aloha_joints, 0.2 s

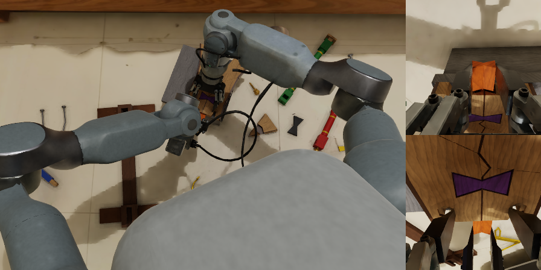R joints -25 60 -26 68 158 -20 81, 393 -125 128, -30 29 -91, -70 -71 0, 58. L joints -1 -77 86 -87 70 -29 40, 355 -88 116, 15 -22 -96, 72 70 -5, 23. Camera 93 13 1203, 20 -9 -98, -41 -91 0
[-0.014, -1.337, 1.499, -1.514, 1.224, -0.500, 0.699, 0.23, -0.445, 1.050, -0.451, 1.195, 2.753, -0.351, 1.420, 0.57]

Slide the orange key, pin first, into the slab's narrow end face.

[-0.016, -1.337, 1.498, -1.513, 1.223, -0.502, 0.700, 0.00, -0.449, 1.054, -0.453, 1.191, 2.754, -0.351, 1.420, 0.50]
